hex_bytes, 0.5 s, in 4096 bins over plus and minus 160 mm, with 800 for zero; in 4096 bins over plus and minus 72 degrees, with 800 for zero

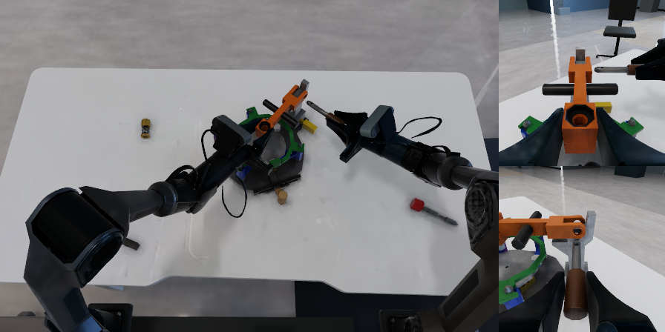R 178 729 425, -74 26 62, 65 1 76, 17. L 17 713 393, 63 25 74, 76 -2 -65, 28. Camera 852, -1 92 40, 100 1 0

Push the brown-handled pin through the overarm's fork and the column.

800800800800800800FFF7F98097FF800800800FFF
